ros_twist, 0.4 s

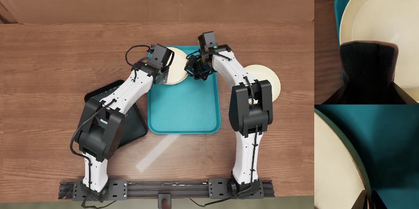R 477 -101 26, 16 36 -92, -42 -82 -39, 5. L 456 36 78, 48 -7 -87, -18 -98 -2, 36. Camera 51 32 900, 31 0 -95, -1 -100 -1

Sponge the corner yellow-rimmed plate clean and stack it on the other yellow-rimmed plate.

right_twist: {linear: {x: 0.002, y: 0.000, z: -0.001}, angular: {x: 0.01, y: -0.01, z: 0.00}}
right_gripper: {position: 0.000}
left_twist: {linear: {x: -0.176, y: 0.193, z: 0.000}, angular: {x: 0.03, y: 0.03, z: 0.21}}
left_gripper: {position: 0.000}
